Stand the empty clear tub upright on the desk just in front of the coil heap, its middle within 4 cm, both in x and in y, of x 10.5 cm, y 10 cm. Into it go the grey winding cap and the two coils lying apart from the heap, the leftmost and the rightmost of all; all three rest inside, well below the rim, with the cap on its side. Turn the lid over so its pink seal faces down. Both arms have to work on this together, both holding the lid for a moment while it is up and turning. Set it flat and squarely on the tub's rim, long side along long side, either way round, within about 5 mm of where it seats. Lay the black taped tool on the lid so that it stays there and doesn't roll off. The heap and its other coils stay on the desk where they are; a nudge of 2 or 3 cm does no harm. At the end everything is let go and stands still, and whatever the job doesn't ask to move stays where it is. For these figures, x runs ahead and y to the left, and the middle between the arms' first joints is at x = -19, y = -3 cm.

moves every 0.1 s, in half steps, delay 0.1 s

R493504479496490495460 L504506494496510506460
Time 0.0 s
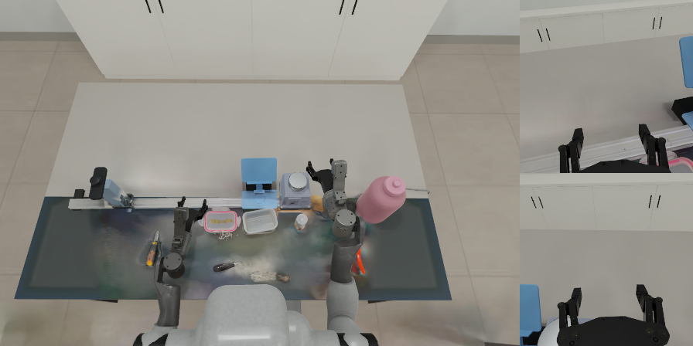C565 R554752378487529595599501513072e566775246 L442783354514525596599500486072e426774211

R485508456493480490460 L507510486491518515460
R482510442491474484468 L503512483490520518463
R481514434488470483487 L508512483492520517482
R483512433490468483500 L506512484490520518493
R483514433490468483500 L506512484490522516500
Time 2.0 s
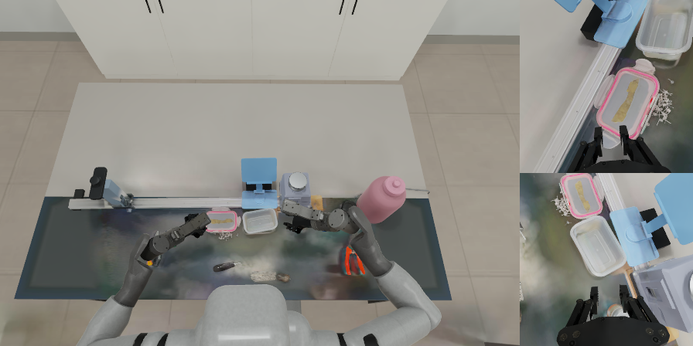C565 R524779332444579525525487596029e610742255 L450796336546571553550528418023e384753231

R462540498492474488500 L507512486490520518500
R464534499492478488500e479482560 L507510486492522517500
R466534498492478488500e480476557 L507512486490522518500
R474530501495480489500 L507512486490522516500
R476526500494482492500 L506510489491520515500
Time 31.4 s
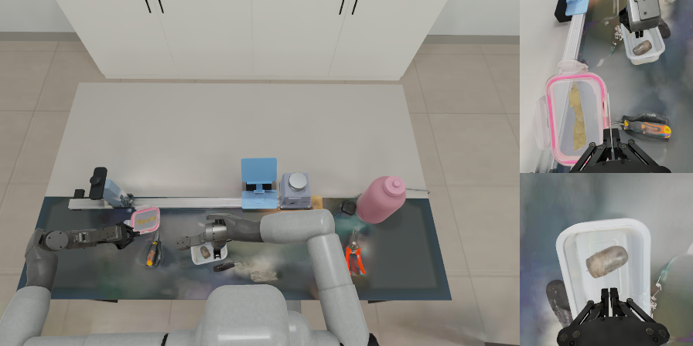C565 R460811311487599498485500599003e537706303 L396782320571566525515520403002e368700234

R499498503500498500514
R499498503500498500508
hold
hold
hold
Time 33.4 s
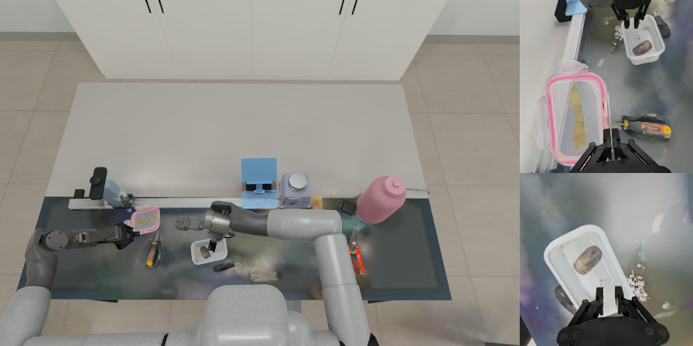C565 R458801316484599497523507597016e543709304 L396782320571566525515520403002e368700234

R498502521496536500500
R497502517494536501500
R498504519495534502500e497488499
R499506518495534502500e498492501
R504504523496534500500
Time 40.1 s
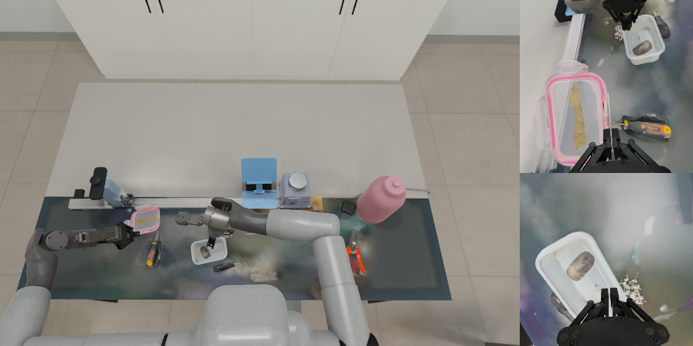C565 R457802317483598495522508597004e542713303 L396782320571566525515520403002e368700234

R502502490510460498500
R503504488508462498500
R501506482506462499500
R500508485508462498500
R498516481505466498500
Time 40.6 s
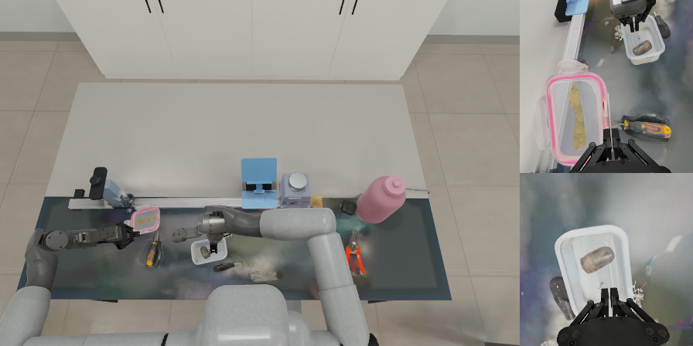C565 R458804314486599496486502599004e538703303 L396782320571566525515520403002e368700234

R494518478502472499500
R492514482499482503500
R493510490499492503500
R498512495
R497514497
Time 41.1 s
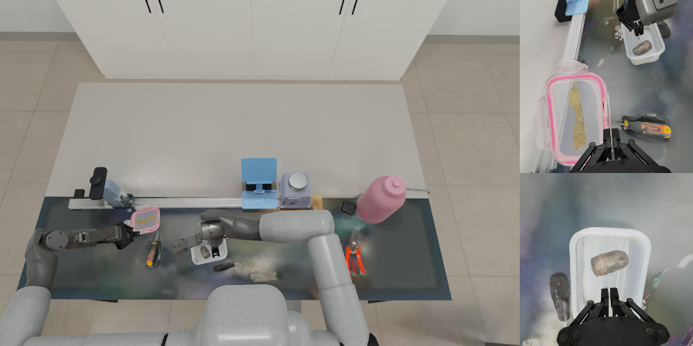C565 R457807311487599496469500595004e537707303 L396782320571566525515520403002e368700234

R497510497
R496508495
R495510498
R496508500
R494502496
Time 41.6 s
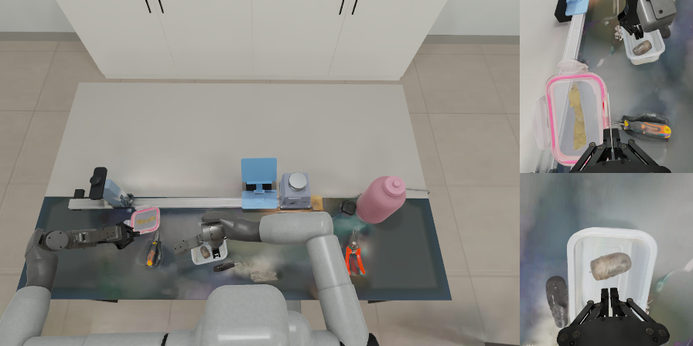C565 R458811311487599496469500595004e537711303 L396782320571566525515520403002e368700234

R495498498
R495496498
R497496499
R497496499
R496498500
R496498500
R496496500
R497496497
R497498497
R496498500
R496496500
R496496500
R496498500
R497498497500500500514
R495496498500500500507
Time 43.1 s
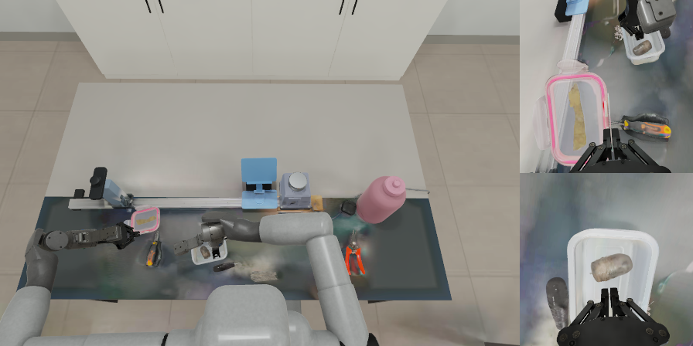C565 R458811311487599496469500595005e538711303 L396782320571566525515520403002e368700234

R495496498
R495498498
R496498500
R496498500
R497498497
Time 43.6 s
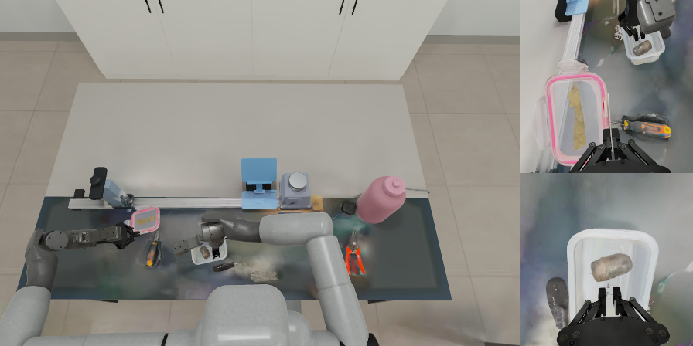C565 R457811311487599496470500595010e538711303 L396782320571566525515520403002e368700234

R497498497
R495498498
R496496500
R496496500
R496496500
R496496500
R496496500
R497498499
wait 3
R497478499 L521488497501500493499
R497458499 L539478493503498488499
R501450502 L551472487501498484499
R504450505499500503500 L558468482501498482499
R505454502 L556470483502498481499
R512460503497500512540 L556470483502498481499
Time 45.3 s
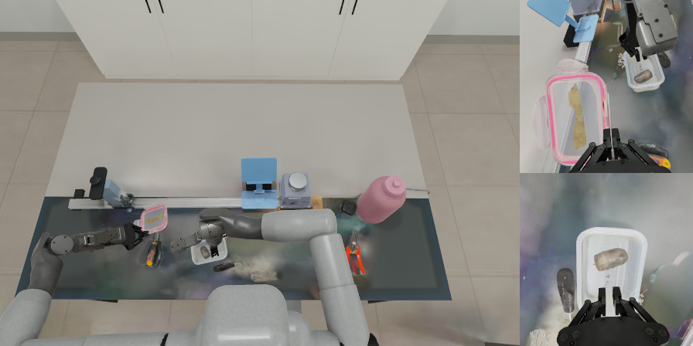C565 R457801310486599495469500595010e541706304 L408774319578555528520520404002e369695233

R519466502494500520540e577504509 L561468483501498482499
R525470506494502520534 L561466485501498482499
R522476499493502523515 L560466486502496481499
R524480500492502526505 L561466485502496479499
R524486500492502521500 L554470484501498482499
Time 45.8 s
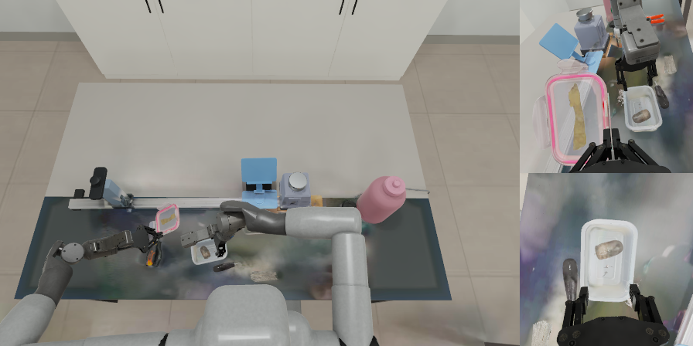C565 R461792311469595491469499595055e557706304 L423765316586540532527518405002e370689231

R524484500492502521500 L555468486503498483499
R526480499490500527500 L558464487502498481499
R526486504492502521500 L549472486501498484499
R528486503492502521500 L550472488501498484499
R526480499493500527500 L558466487502498481499
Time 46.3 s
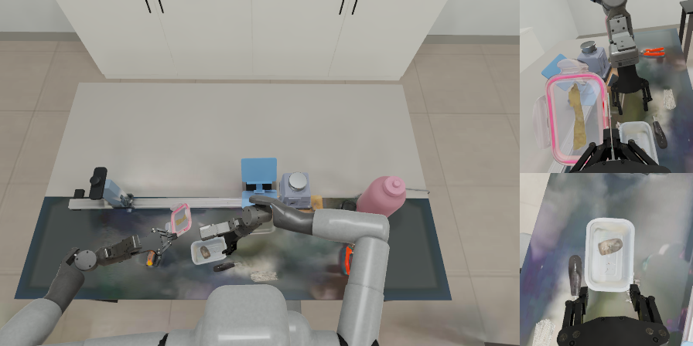C565 R467788312450585485470499595055e575709301 L437757313590525535532515406002e371687229

R526488504494502520500 L543474489502498486499
R525486502492502521500 L543474489502498486499
R527478501491500528500 L554468488502496481499
R523488503492502517500 L539478489500498487499
R521486502493502519500 L539480489500500487499
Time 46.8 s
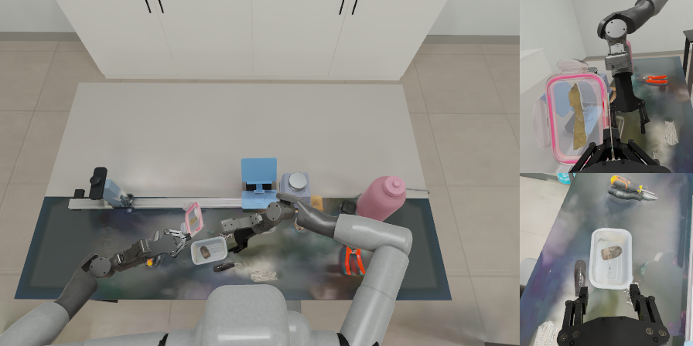C565 R473783312432571481470498596055e589714294 L450750310592511538536512408002e371687229

R522474501490500531500 L549470491501498484499
R534476507488502532500 L557466485502498481499
R530476508488504532500 L555468486503498483499
R526472508488504532500e531538466 L551472487501498484499
R523474507488502532500e523540468 L548470489501498484499
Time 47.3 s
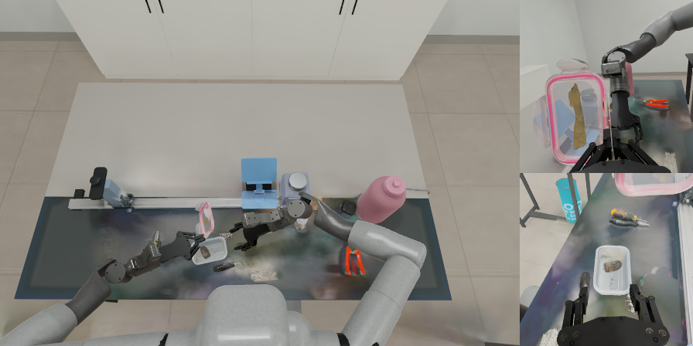C565 R479775313416548475471498596055e598719287 L462742308592497540540509409002e370690230

R519470507489502534500 L543474489501498484499
R517472508489502534500 L541476488502500486499
R512470508488502532500 L537478490501500488499
R510468508490504531500 L533478491501498488499
R503464507491502533500 L529482491499498489499
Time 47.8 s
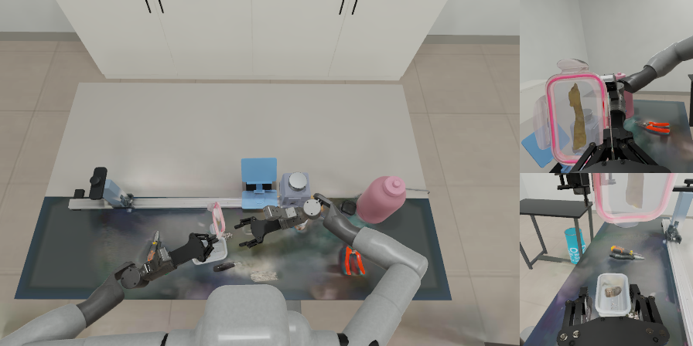C565 R482766314405517473472498596055e600727282 L472736306590486542543506410002e369696231

R498464505488502532500 L527484492499500489499
R495482504493502519500 L515492495
R497484503494500516500 L512496497
R497474503494500520500 L512496497501498497499
R495478504493500519500 L514492496
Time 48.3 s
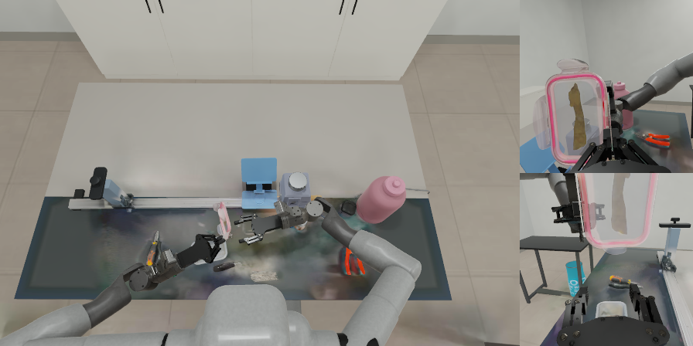C565 R482757315404494473473498596055e598733281 L477733305588480542544504410002e368700233

R496490502496500511500 L507496497
R496490502498502510500 L505498498499500498499
R499486503496502511500 L505498498
R499488503496500511500 L505498498499502498499
R499488503497500512500 L505498498499500498499
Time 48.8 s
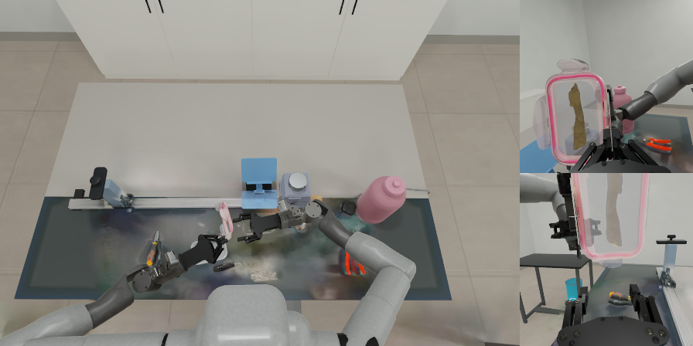C565 R481753316405482474474499596055e596736281 L479732305588479543544503410002e368701233

R496488502497500512500 L504498498
R496490502495500509500 L505498498499500498499
R499496503
hold
hold
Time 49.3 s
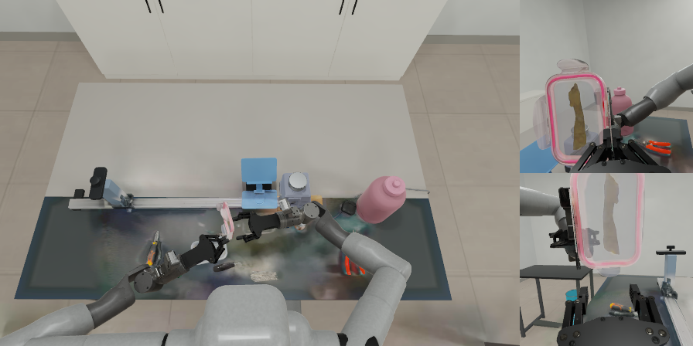C565 R480751316407475474473499596055e594739281 L479731305588477543544503410002e368702234

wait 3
R485494496
R473490493501498502500
R478492490
R481494493
R480496496
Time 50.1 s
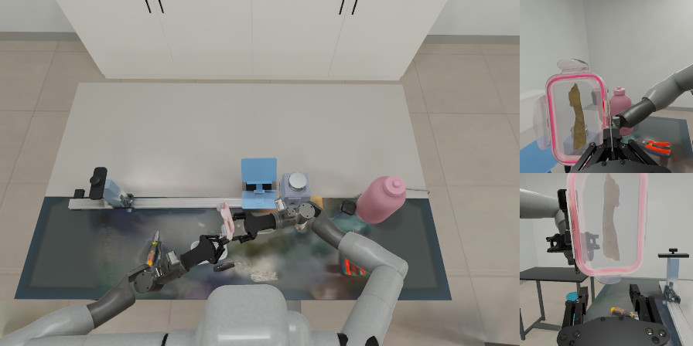C565 R477749315407473474473499596055e592739282 L480732304588478543544502410002e368702234

R481494491
R483496492
R486496493
R486498493
R489498496
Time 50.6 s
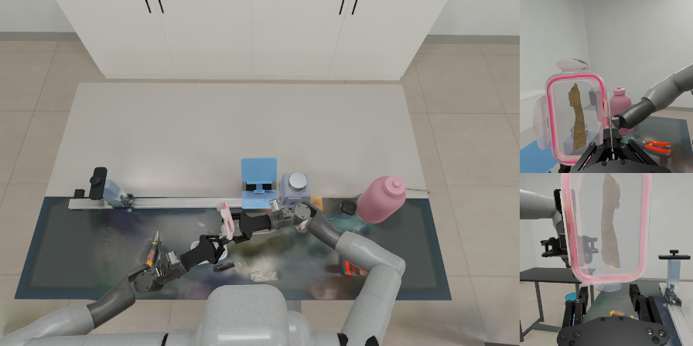C565 R473748314407473474473499596055e591739283 L480732304588478543544502410002e368702234

R489498494
R486498493
R490498493
R497500497500498500460
R499500498500498500460
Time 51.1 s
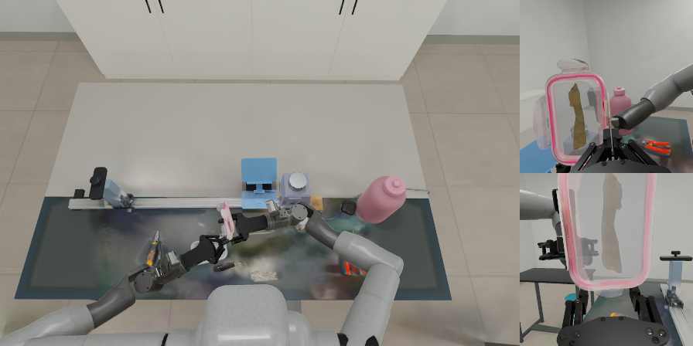C565 R470748313407473473473499596049e590740284 L480732304588478543544502410002e368702234

R500500500500500500460
R500500500500500500466
R500500500500500500466
R500500500500500500466
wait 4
R510504502504500485490 L500502500504500485499
R520508506508500470490 L502504499508500470499
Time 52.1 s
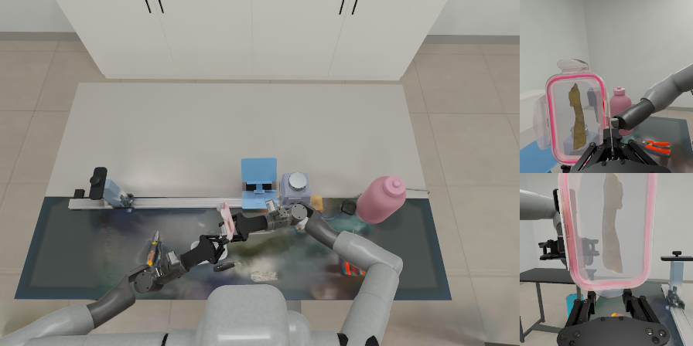C565 R470748313407475473472499596035e591738284 L479732304587476543544502410002e368704234

R526508508512500464490 L504504500509500463499
R527506507512500464490 L504504500510500465499
R525504506509500467490 L504504500509502467499
R520502506507500473490 L503504501507502473499
R518502505507500477490 L503504501505500478499
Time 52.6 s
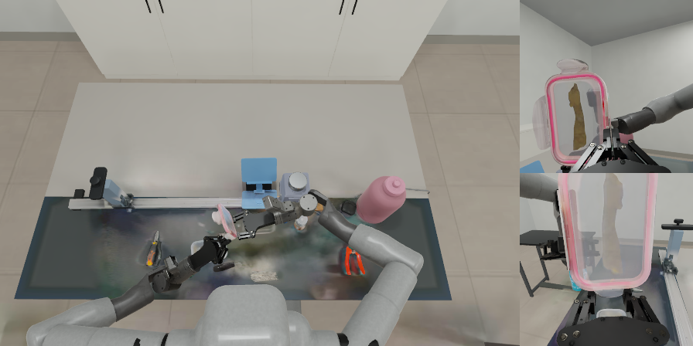C565 R476750315404506472472500596035e599726284 L480732305576448539544496410002e371727240

R511500504505500487490 L503502501504500489499
R511500504506502489490 L503502501504500489499e516542491
R512500503506502484490e511486495 L502502499506500484499e523556487
R515498504506500480490 L503502501504498480499
R513496505505500482490 L501500502505500482499
